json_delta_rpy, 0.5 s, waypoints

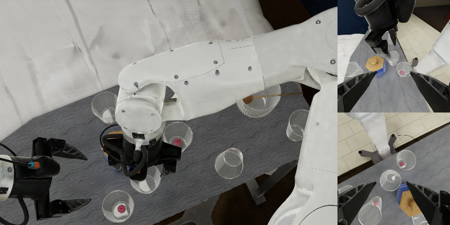R 264 -51 115, -22 13 -97, 50 86 0, 81. L 284 74 161, -18 -68 -71, -97 26 0, 81. Camera 51 -10 967, 34 -15 -93, -41 -91 0

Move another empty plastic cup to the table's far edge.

{"right": {"position": {"x": -7.8, "y": 4.0, "z": -64.9}, "rotation": {"roll": 0.0, "pitch": 0.1, "yaw": 0.0}}, "left": {"position": {"x": 0.1, "y": -0.1, "z": 0.0}, "grip": 1.00}}
